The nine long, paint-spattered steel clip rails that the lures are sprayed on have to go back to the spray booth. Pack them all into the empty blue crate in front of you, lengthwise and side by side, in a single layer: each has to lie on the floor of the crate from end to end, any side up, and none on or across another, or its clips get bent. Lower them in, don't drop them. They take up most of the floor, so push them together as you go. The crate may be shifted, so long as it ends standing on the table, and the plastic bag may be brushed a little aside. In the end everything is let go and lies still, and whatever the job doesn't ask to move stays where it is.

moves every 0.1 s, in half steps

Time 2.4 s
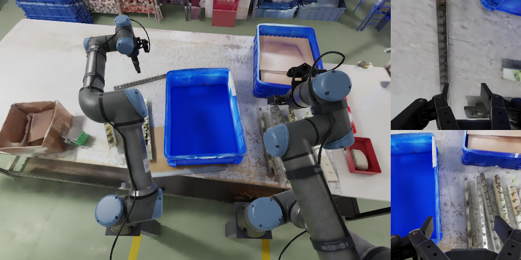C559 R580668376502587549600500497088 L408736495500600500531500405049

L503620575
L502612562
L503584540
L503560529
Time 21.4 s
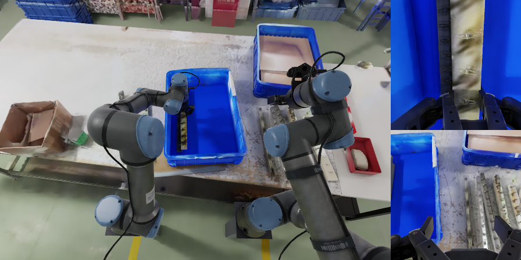C559 R580668376502587549600500497088 L477764424500600499600500503032

L496494500500500500508
L500496500500500500508
L499496502
L499496502
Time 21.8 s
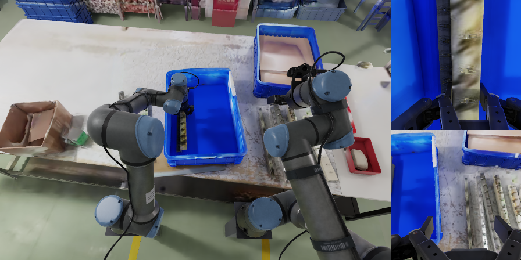C559 R580668376502587549600500497088 L476764424500600499600500503040

L499496502
L499496502
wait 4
L500494500
L500486500
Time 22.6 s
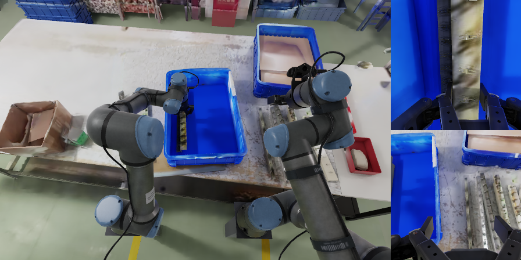C559 R580668376502587549600500497088 L476763425500600499600500503040

L500454500
L500426500
L491386501
L483368499
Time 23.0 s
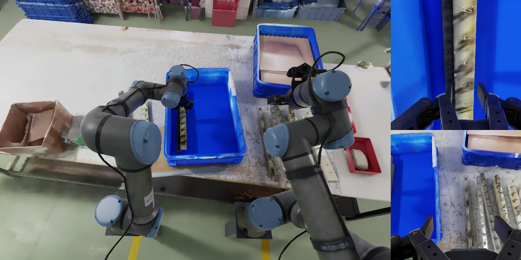C559 R580668376502587549600500497088 L475749425500600499600500503040

L445370501503496499500
L416388499503494499500
L376432500500488500500
L364462497498488499500
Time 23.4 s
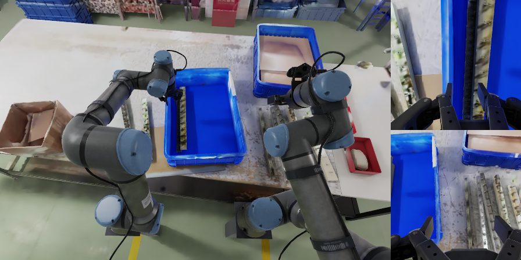C559 R580668376502587549600500497088 L459730425500600500600500508040

L350490500498486499506
L349496497500488500506
L350502500500486500508
L350502500500486500500
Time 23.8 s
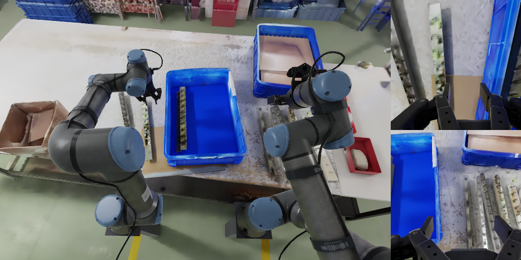C559 R580668376502587549600500497088 L432729425500600500599500516047

L350502500500486500500
L349502497500488500500
L351512498500486500500
L350522500500486500500
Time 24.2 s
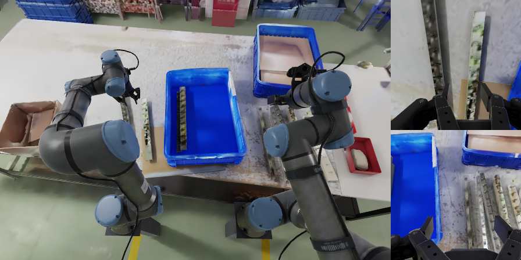C559 R580668376502587549600500497088 L405730425500600500597500525048

L374558499500488500505
L396588499500492500505
L446600499498496499505
L474588500
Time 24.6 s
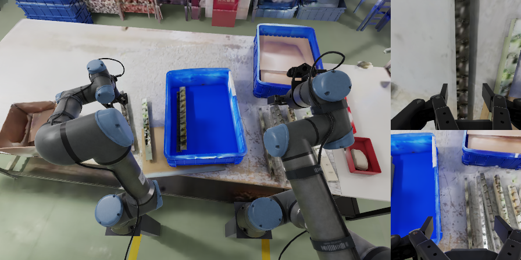C559 R580668376502587549600500497088 L388743425500600500596500529053

L499558497
L501534498
L501512498
L503508499
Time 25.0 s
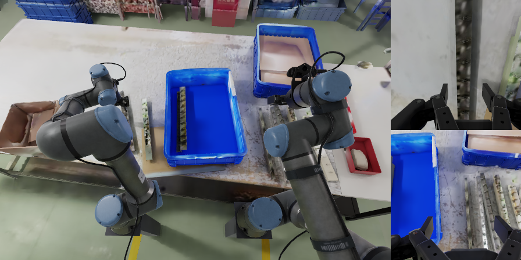C559 R580668376502587549600500497088 L388748425500600500596500529053

L503506499
L503506499
L501506498
L501506498
L501504498
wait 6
L502520501
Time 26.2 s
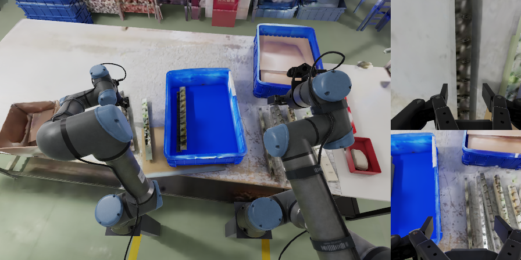C559 R580668376502587549600500497088 L388749425500600500596500529053

L504540502
L504558502
L504562502
L504562502
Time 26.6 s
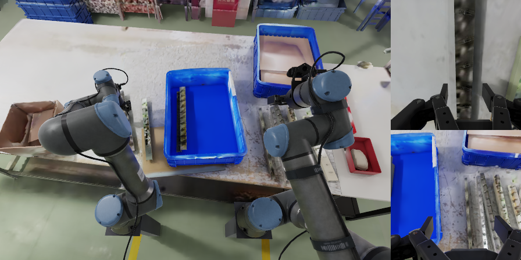C559 R580668376502587549600500497088 L389759425500600500596500529053

L504558502
L502550501
L503544499
L503530499
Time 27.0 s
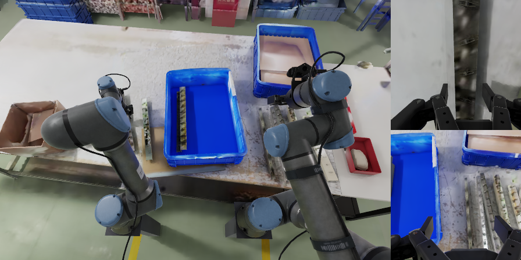C559 R580668376502587549600500497088 L389768425500600500596500529053

L500520500
L500506500500500500481
L502502501500500500481
L502498501500500500460
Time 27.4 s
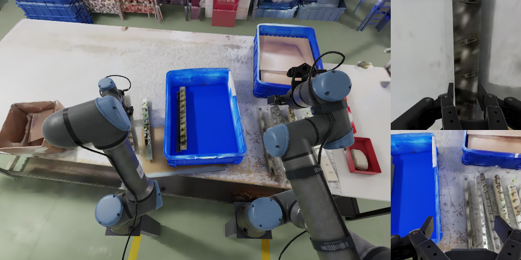C559 R580668376502587549600500497088 L389769425500600500596500529035

L502498501500500500464
L500498500500500500467
L500498500500500500473
L500498500500500500473
L500498500500500500473
L500494500
L500490500
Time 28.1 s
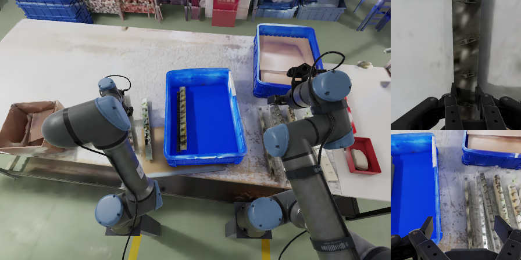C559 R580668376502587549600500497088 L389769425501600499596500529027

L500464500
L499438502
L498394504
L498372504
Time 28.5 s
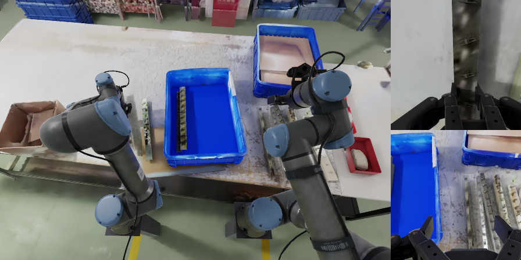C559 R580668376502587549600500497088 L389758424501600499596500529027

L502348505
L507346503
L540354502502502501490
L571368502502504501490
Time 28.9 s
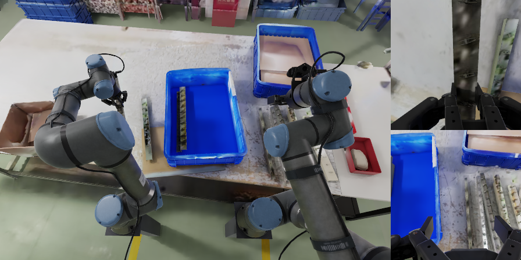C559 R580668376502587549600500497088 L393732425501600499596500529027

L615412501502510501490
L634444502502512501490
L652480501502514501490
L652486501502512501490
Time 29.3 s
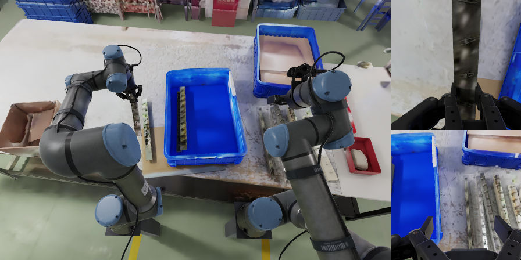C559 R580668376502587549600500497088 L417723425501600500598500522027

L652494499500512500490
L653494502500510500490
L653498502499512502490
L653498502502512501490
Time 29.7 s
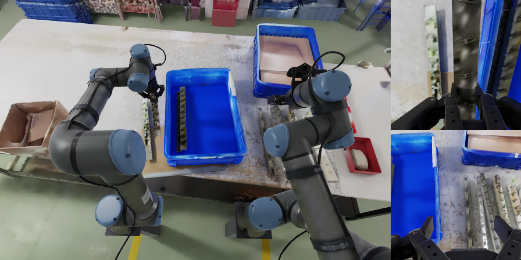C559 R580668376502587549600500497088 L444723425500600500599500515027

L652498501500512500490
L652496501500510500490
L656496501500512500490
L654498500502512501490
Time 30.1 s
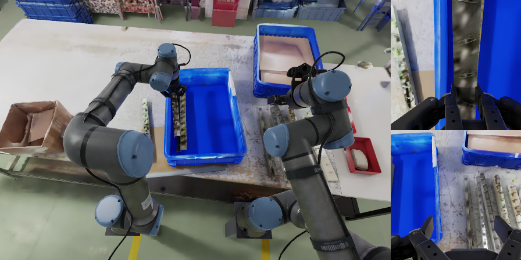C559 R580668376502587549600500497088 L471723425500600500600500508027

L631514499500510500490
L608526500500508500490
L561534500
L530528502
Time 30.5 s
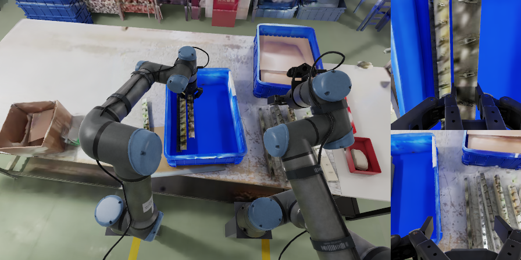C559 R580668376502587549600500497088 L488727425500600500600500503027

L504516502
L502508501
hold
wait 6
L500518500
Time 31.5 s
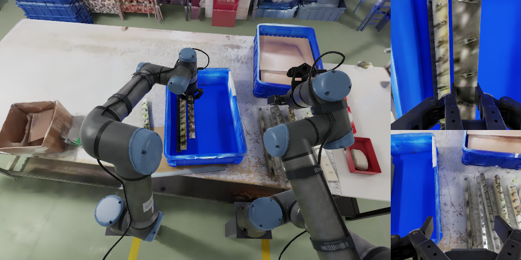C559 R580668376502587549600500497088 L489729425500600500600500503027

L498538499
L496574498
L496596498
L496606498
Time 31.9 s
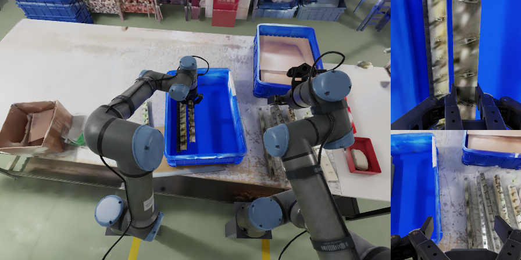C559 R580668376502587549600500497088 L489742425500600500600500503027

L496602498
L496586498
L496574498
L498562499
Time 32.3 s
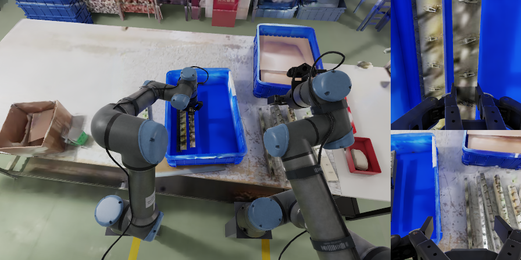C559 R580668376502587549600500497088 L489757425500600500600500503027

L498560499
L492550499
L486542496
L476524496
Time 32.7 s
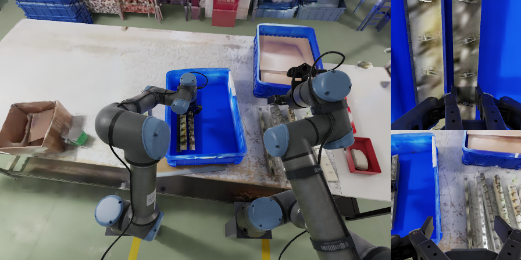C559 R580668376502587549600500497088 L488765425500600500600500503027

L468512498
L462502497
L461498499
L470498498
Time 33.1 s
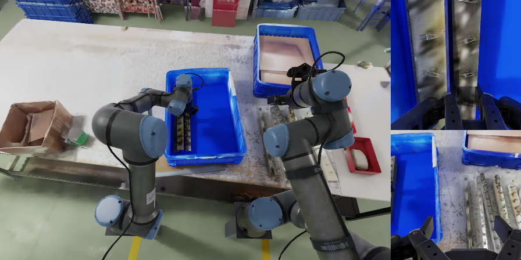C559 R580668376502587549600500497088 L482766425500600500600500503027

L476498501
L487496499500500500514
L491496501500500500508
L498496499500500500508
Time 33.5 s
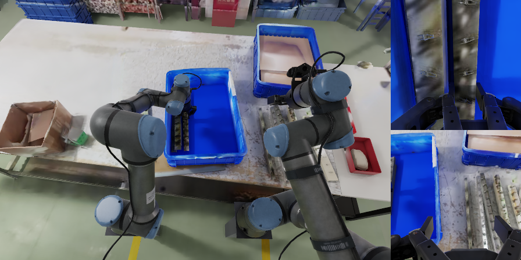C559 R580668376502587549600500497088 L480766425500600500600500503035

hold
hold
hold
hold
L498492499
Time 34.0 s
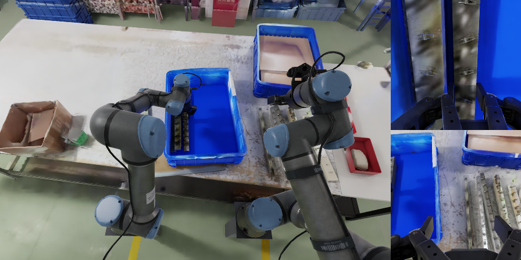C559 R580668376502587549600500497088 L480766425500600500600500503035

L498486499
L498454499
L499424502
L493380501
